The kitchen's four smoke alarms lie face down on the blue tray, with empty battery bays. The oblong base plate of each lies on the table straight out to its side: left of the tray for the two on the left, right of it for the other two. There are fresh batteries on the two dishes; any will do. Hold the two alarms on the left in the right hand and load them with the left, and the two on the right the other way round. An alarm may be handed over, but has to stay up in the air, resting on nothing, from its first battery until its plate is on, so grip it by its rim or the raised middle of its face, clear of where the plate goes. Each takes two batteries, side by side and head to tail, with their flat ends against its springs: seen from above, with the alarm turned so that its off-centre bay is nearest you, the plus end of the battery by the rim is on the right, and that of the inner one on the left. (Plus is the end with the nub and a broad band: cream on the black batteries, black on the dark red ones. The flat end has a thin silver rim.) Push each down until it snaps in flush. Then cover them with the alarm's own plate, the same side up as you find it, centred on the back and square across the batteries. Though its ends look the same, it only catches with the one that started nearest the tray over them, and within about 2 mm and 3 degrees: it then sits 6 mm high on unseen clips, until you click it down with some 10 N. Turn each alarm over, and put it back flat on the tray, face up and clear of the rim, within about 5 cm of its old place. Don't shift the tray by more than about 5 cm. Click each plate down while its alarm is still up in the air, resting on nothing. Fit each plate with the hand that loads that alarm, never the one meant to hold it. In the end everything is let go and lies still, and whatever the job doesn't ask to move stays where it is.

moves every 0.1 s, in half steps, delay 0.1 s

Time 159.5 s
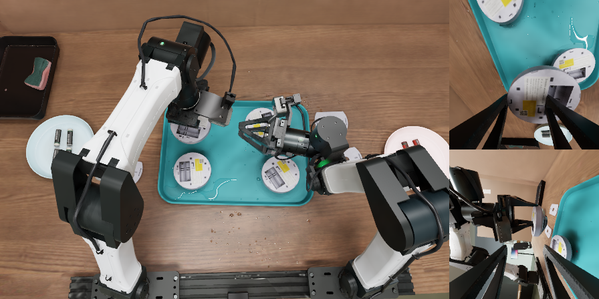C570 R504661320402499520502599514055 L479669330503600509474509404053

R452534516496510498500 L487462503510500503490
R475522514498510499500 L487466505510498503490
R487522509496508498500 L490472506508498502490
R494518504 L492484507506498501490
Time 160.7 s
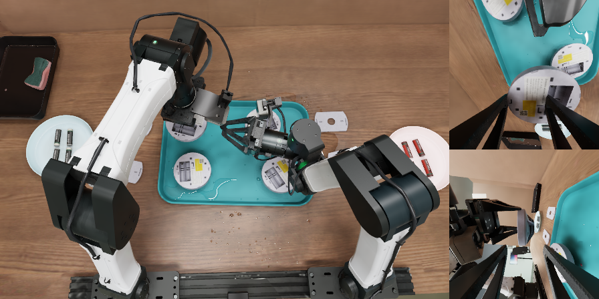C570 R496666322403500525503599511055 L478665330502599512474512404053

hold
R491502500501498498495
R482502500501498498495
R470500503
R467498504
R470498507
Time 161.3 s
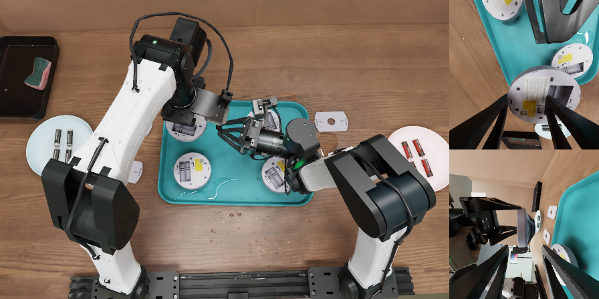C570 R493666322403501523503599511051 L478664330502599512474512404053

R479498507
R482500509
R483502507
R483502507
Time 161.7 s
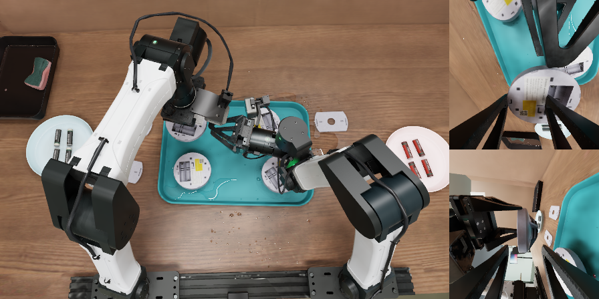C570 R489666322403501524503599511051 L478664330502599512474512404053

R483502507
R485502508
R486502506
R489502504
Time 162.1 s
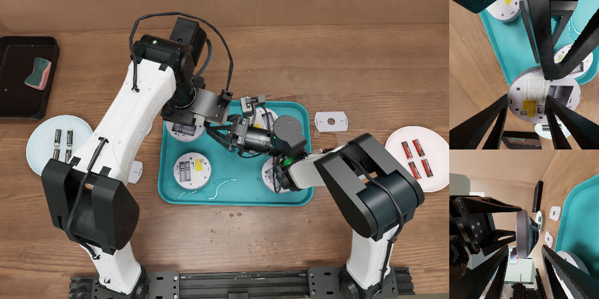C570 R487666323403501524503599511051 L478664330502599512474512404053

R494502504
R496502503
hold
hold
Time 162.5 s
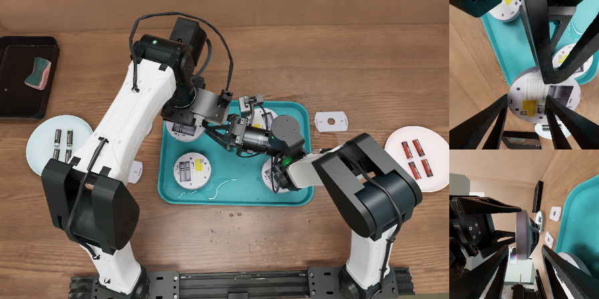C570 R486666323403501524503599512051 L478664330502599512474512404053

hold
R499500502503500499460
R500500500502500501460
R500500500502500501470
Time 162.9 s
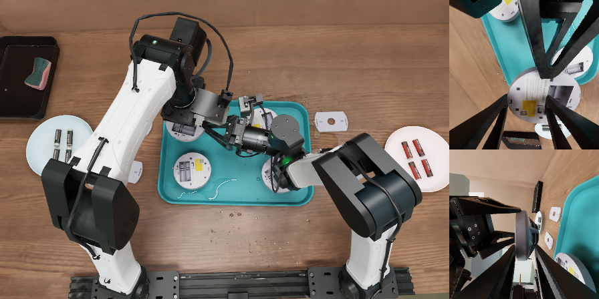C570 R486666324403501524504599512026 L477664330502599513474513404053

R501506498498500499480
R501506498498500499480
R501504498498500499480
R501504498
R501504498
R501504498
R501504498
R501504498
R501504498
R501504498
R501504498
R501504498
R501504498
R501504498
R501504498
R501504498
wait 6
R500504500500500500514
R500504500500500500512
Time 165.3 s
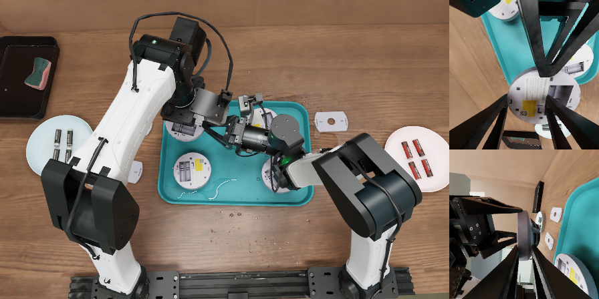C570 R486665324403500524503599513021 L477664330502599513474513404053

R500504500500500500510
R499494502
R499494502
R499494502
R495494502
R490494502500500500500
R490494502
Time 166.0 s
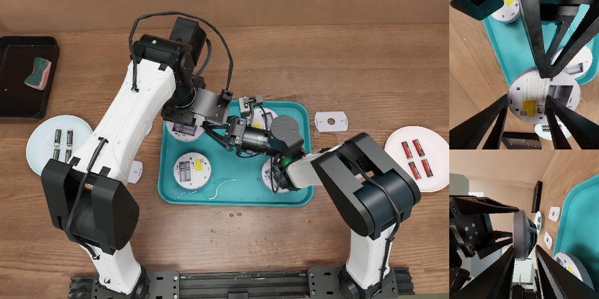C570 R486667324403501524504599512032 L478664330503599512474513404053

R492494503
R492494503
R493492501
R493492501
R493492501
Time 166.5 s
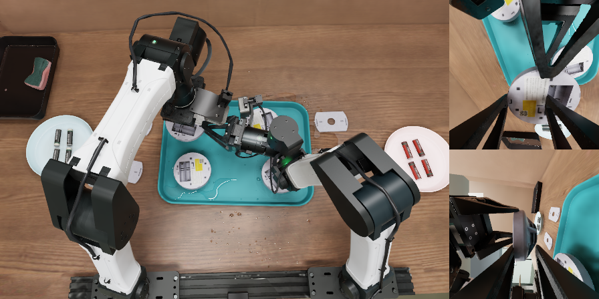C570 R485667324403501525504599512032 L478664330502599512474513404053

R493492501501498503468
R496492500501500503468
R500502500498500499480 L507500499
R500502500498500499480 L507500499
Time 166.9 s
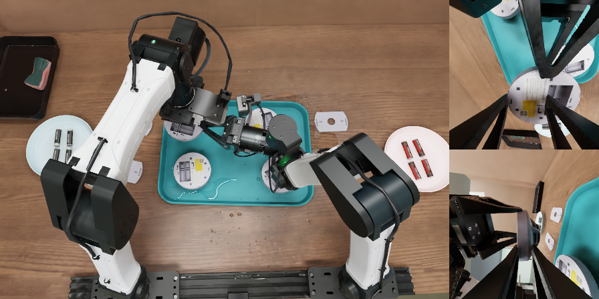C570 R484666324403500524503599513021 L477664330501599513474513404053

R500502500498500499480 L507500499
L504500500
L504500500
L504500500
L504500500
L504500500
L504500500
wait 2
R500500500500500500518
R500500500500500500518
R500500500500500500514
R504492502 L492500503502498505490
R503492504 L487500505502498510490
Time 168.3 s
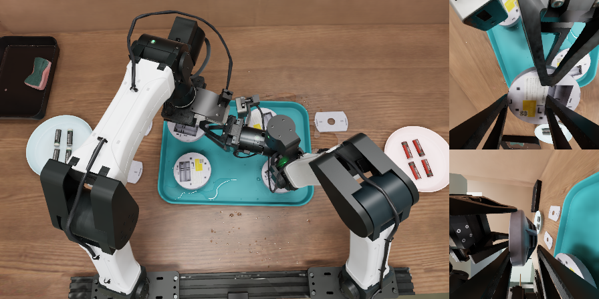C570 R484667323403502524505599510037 L479664330506599511474512404053

R503492504 L487500505502498510490
R498492504 L488500505503498508490
R494494504 L489504504503498508490
R496494504 L490504502501498507490
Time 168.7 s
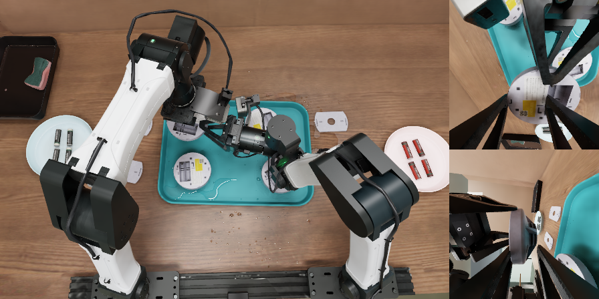C570 R484667324403502524504599511037 L478664330504599513475513404053

R496494504 L492504498
R496494504 L496504498
R496494504
R496494504 L501504498
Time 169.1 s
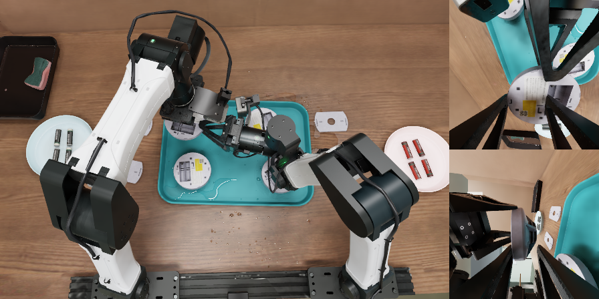C570 R484667323403502524504599511037 L477664331502599513475513404053

R497494505 L502504496
R498496504 L501504498
L501504498
hold
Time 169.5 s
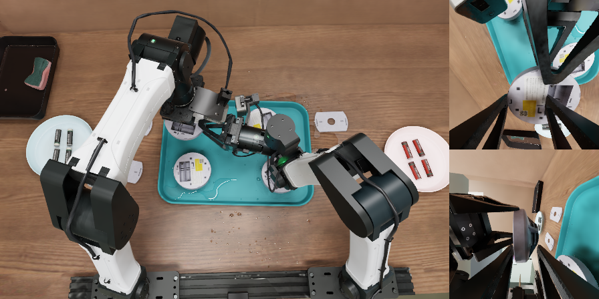C570 R484666324403501524504599512037 L477664330501599513475513404053

hold
L501504498
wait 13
R504494502
R506490505
R506490505
R505488503
R503486499
R503486499
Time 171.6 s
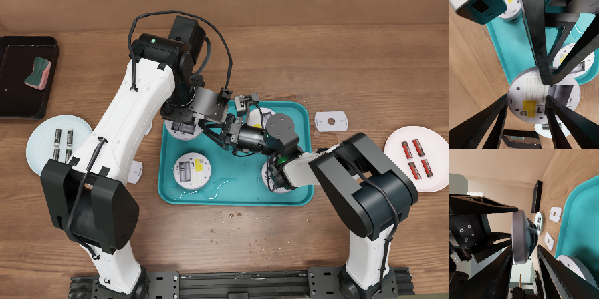C570 R483666324403502524504599511037 L477664330501599513475513404053

R503486499
R504486500
R503486499503498504463
R503486499503498504463
R504492500500500500478
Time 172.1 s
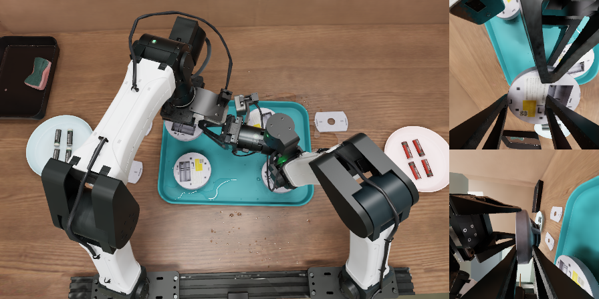C570 R483666324403501524504599512023 L477664330501599513475512404053

R504492502502500501478
R504492502502500501478
R504492502
R504492502
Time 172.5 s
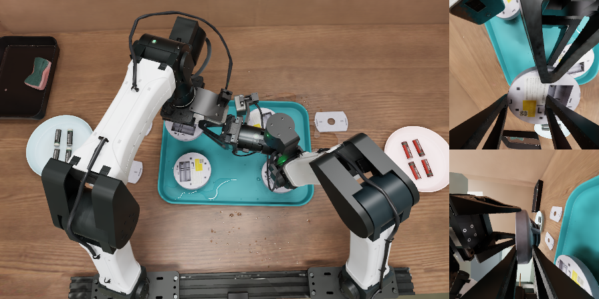C570 R483666324403502523504599511023 L477664330501599513475512404053

R504492502
R502494501
R501494503
R501494503
R502494501
R502494501
R500494500
R500494500
R500494500
R500494500
R500494500
R500494500
R500496500
R500496500
R500496500 L499498502500502500517
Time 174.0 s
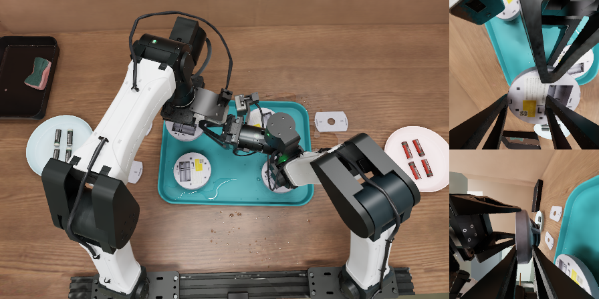C570 R484666324403502523504599511023 L477664330502599512476512404053

R500496500 L499498502500502500517
R500496500 L501498503500502500515
R498506499
R498506499
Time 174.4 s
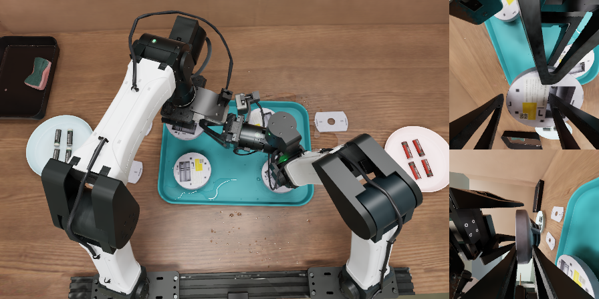C570 R484664324403501523504599512023 L478664330502599513474513404068

R498506499
R498506499 L497478496
R498506499 L496456494499498497500
R497508501 L446450496499470497500
R497510501 L400454504501442494500
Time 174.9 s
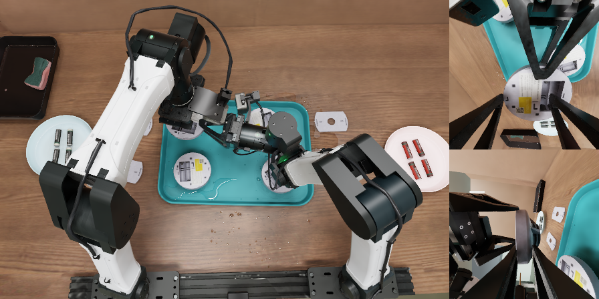C570 R484664324403500523503599513023 L477661328501599510475510404069

R498508499 L351480509499412493500
R498508499 L334492512504394493500
R498508499 L335508510502386492500
R498508499 L338526503497382492500
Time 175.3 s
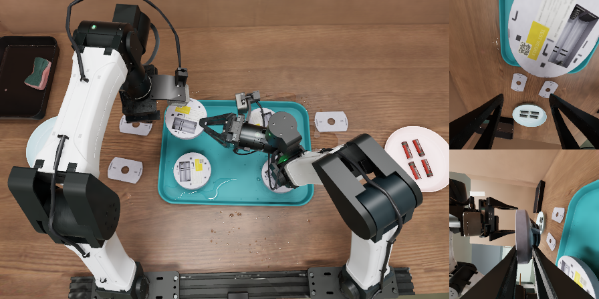C570 R484664324403500523503599513023 L453659330499600507517507402069

R498508499 L339542501495380493500
R498506499 L340560499493380492500
R500506500 L339572492491382491500
R500506500 L341568484493382492500
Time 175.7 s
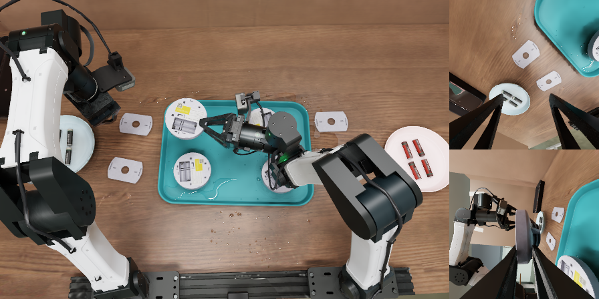C570 R484664324403500523503599512023 L428663331498600505565505424069

R500504500 L343564474495384493460
R500504500 L345564471497388496460
R500504500 L371576472499408497478
R500504500 L399588475499428497500
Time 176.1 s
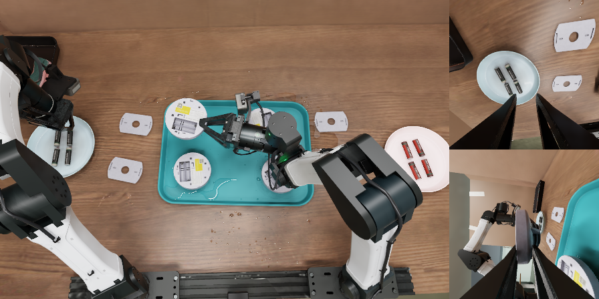C570 R484664324403501523503599512023 L398676326500600499598500479029

R500504500 L444582482497458496500
R498504499 L478578480494476495500
R498504499 L496556485494488495500
R500504500 L501536489496492496500
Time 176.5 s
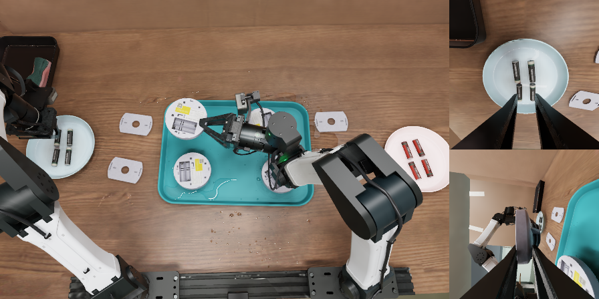C570 R484664324403501523504599512023 L388685324500600500600500500027

R500504500 L498526490496492496500
R500504500 L498524490497494496500
L498524490497494496500
R500504500 L498522490497494496500
L500518491495494497500
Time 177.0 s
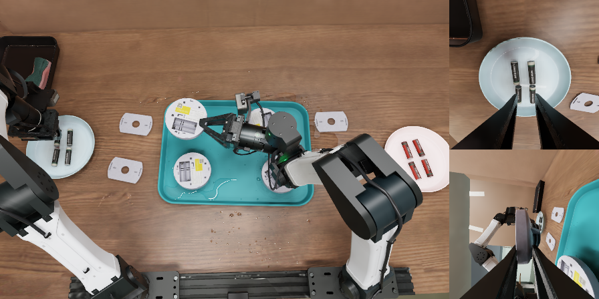C570 R484664324403501523504599512023 L388687324500600500600500501027

L501512494
L499506497
L499502497
hold
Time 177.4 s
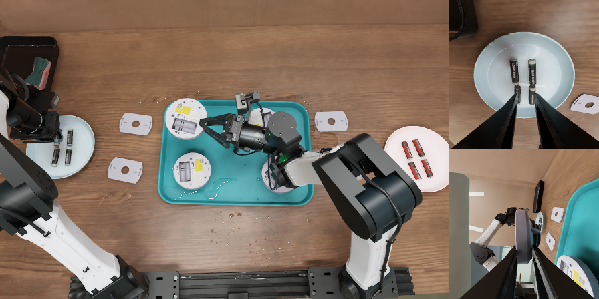C570 R484665324403501523504599512023 L388689323502600499600499504027

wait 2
L507510508510496503500
L516520517521490503500
L528520516526486502500
L531494519530484502500
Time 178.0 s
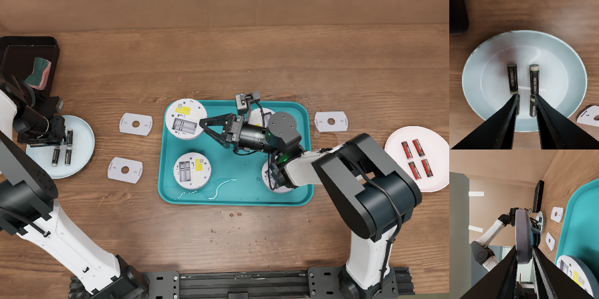C570 R484665324403501523504599512023 L388695324500600501600500506027

L527484518526488502500
L522488511514492498500
L518488509508498497500
L513492509507500499500
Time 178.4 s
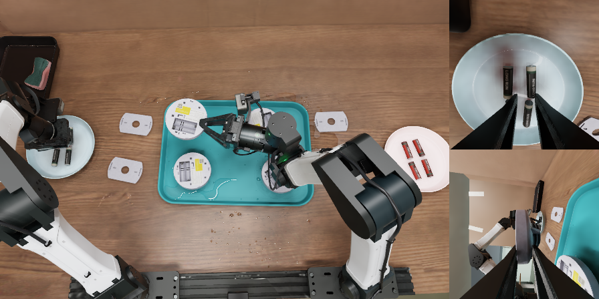C570 R484665324403501523504599512023 L390697325499599513599499514027

L511496510506502501500
L507496512506502501500
L507496512506502501500
L507496512506502501500
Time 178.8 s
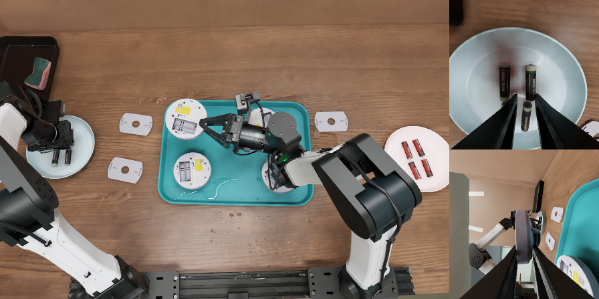C570 R484665324403501523504599512023 L390699324499599514599499515027

L509500509
L508502511
L508500511
L509500509
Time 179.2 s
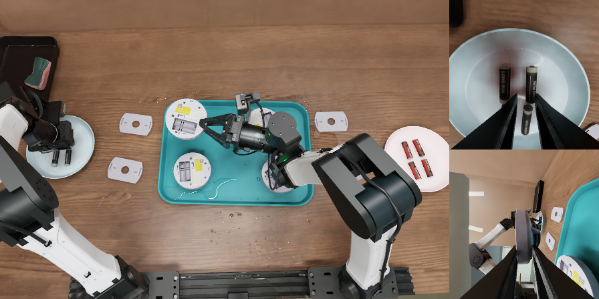C570 R484665324403501523504599512023 L390700325498599515599499516027

L512500508
L512500508
L512500508
L512500508
L511500505501504498473
L511500505501504498473
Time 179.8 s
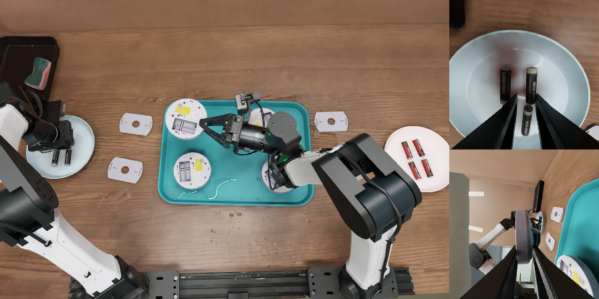C570 R484665324403501523504599512023 L390700325498599515599500516021

L513500504501504498486
L513500504501504498486
L512500504501504498486
L512500504
L510500503
L510500503
L510500503
L510500503
L508500502
L508500502
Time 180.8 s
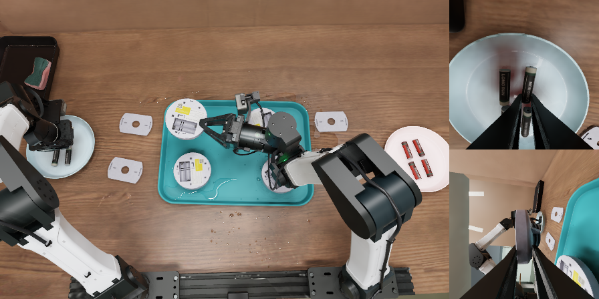C570 R484665324403501523504599512023 L390700326497599516599500515014

L508500502
L508500502501502498514
L506500501501502498513
L506500501501502498511
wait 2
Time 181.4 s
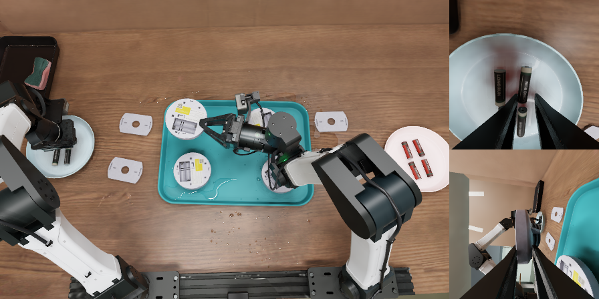C570 R484665324403501523504599512023 L392700326499599516599499514026

L497500496
L496492498
L496484498
L490466502499508502500
L483448507501516503500
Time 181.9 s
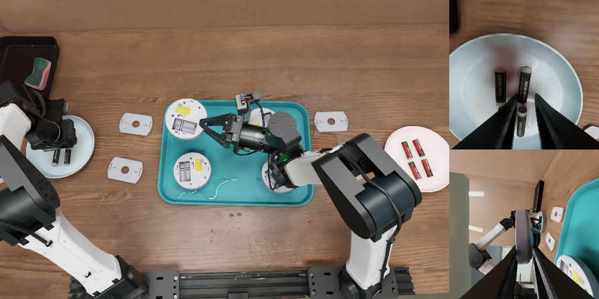C570 R484665324403501523504599512023 L392700326499599516599499514026

L477444515503522504500
L467442531510524507500
L470456525509518509500
L475470519507510508500
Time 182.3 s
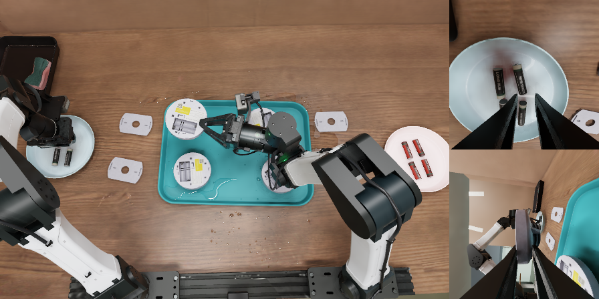C570 R484665324403501523504599512023 L393695326503599514600496504026

L476476513505504507500
L476478513505502507500
L476478513505502507500
L476478513505500507500
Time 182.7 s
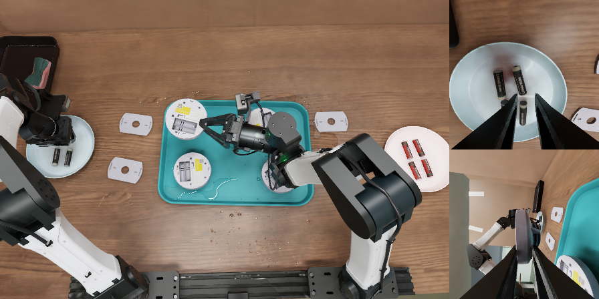C570 R484665324403501523504599512023 L393695326503599514600496501026

L478480509504500506500
L482488505
L485494499
L490498497
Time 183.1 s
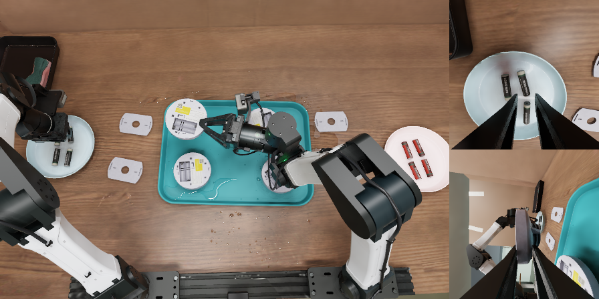C570 R484665324403501523504599512023 L391692328502599517600498500026

L493500496
L496502498
hold
hold
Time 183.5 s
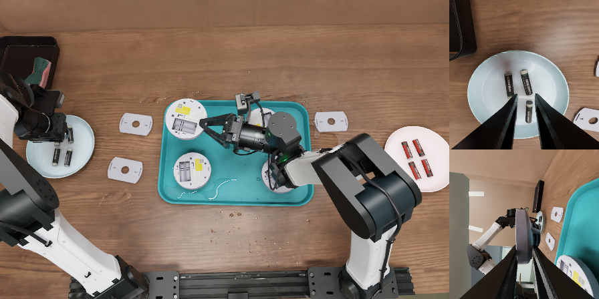C570 R484665324403501523504599512023 L390692328501599517600499500026

hold
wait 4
L506508496498488499500
L512518495497478501500
L515530492496462500500
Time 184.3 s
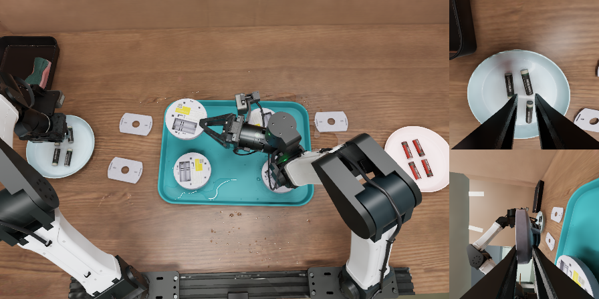C570 R484665324403501523504599512023 L390692328500599516600500502026

L521542488495454497500
L522534486495462497500
L524534487496476496500
L521534488496486496500
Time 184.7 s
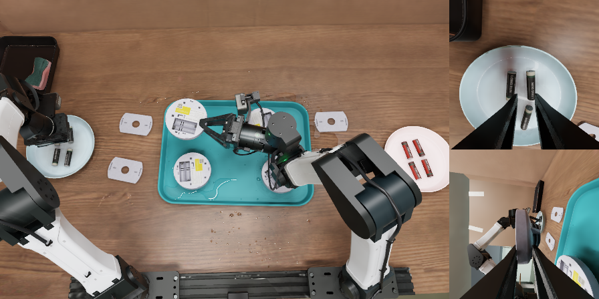C570 R484665324403501523504599512023 L389696328496599516598501520026

L521534488495492497500
L521534488495496497500
L521532488493498496500
L521528488493498496500
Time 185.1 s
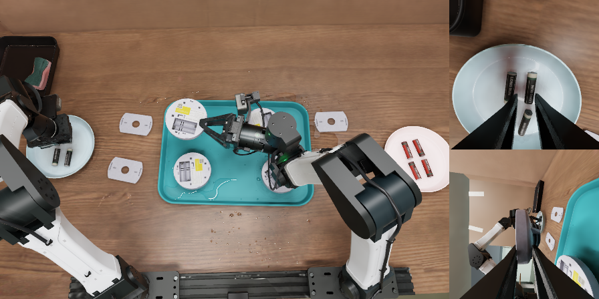C570 R484665324403501523504599512023 L389698328495599516597501524026

L521522488495500497500
L522518491
L522516491
L517510497498500499500
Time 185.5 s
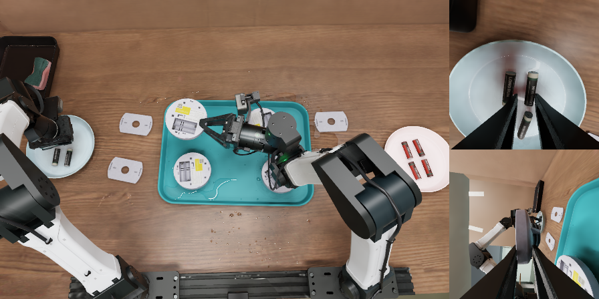C570 R484665324403501523504599512023 L389700327496599515597500525027

L508500506
L508498506503500499473
L508498506503500499473
L507500504501500498487
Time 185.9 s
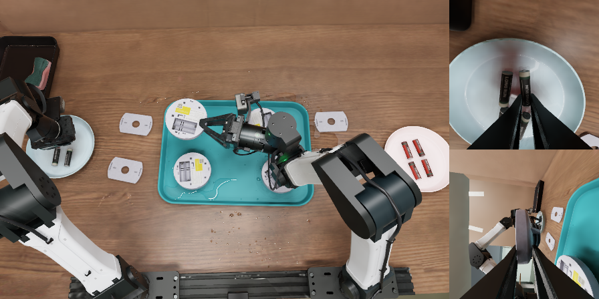C570 R484665324403501523504599512023 L390700327495599514597501525013

L505500503501500498488
L505500503501500498488
L505500503
L505500503
L504500502
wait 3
L504474502
L506450501501500498490
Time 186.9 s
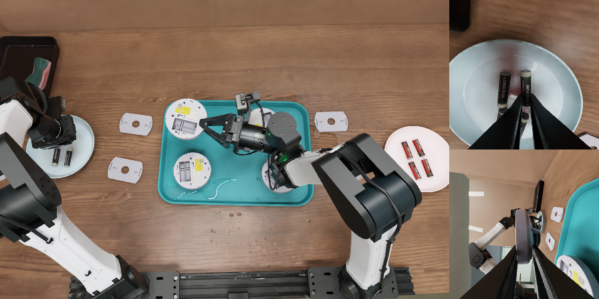C570 R484665324403501523504599512023 L391700328496599515597500525013

L529406514502522505490
L549364531505546513490
L583342545511580523490
L602342550514604529490
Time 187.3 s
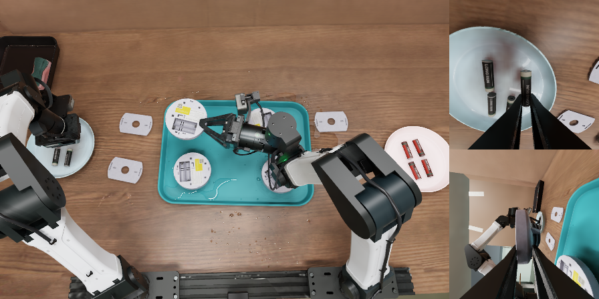C570 R484665324403501523504599512023 L400692326501600507599498513013

L618358531511620532490
L622374515506628534490
L619376498505632536490
L617374489505634536490
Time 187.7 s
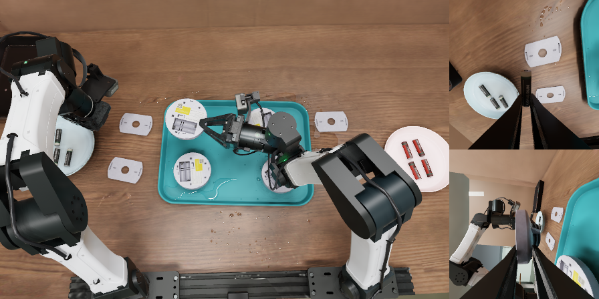C570 R484665324403501523504599512023 L421676329498600509592506461013

L616376477507636535490
L617382471508638533490
L617410471506628532490
L616436477507618530490
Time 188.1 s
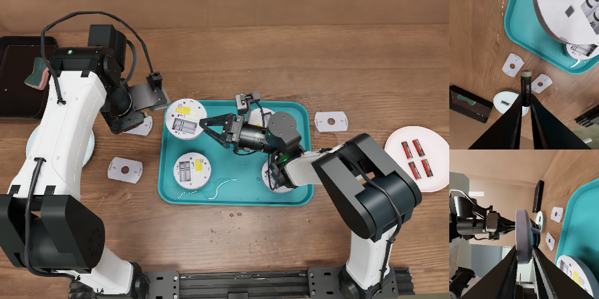C570 R484665324403501523504599512023 L445662324492599510543513411012

L608466484507596526490
L600486487509578522490
L563494491508548515490
L529500492505524512490
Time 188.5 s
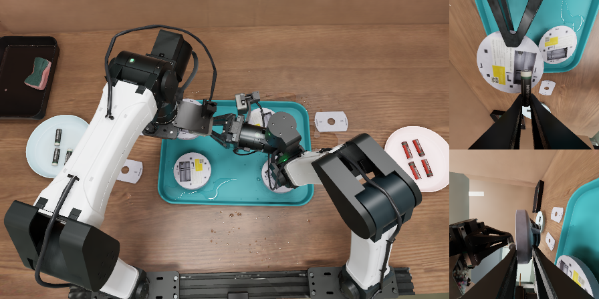C570 R484665324403501523504599512023 L469658319489598517484515403012

L502496496505510507490
L489492499505504507490
L489490499506502505490
L489490499504502504490
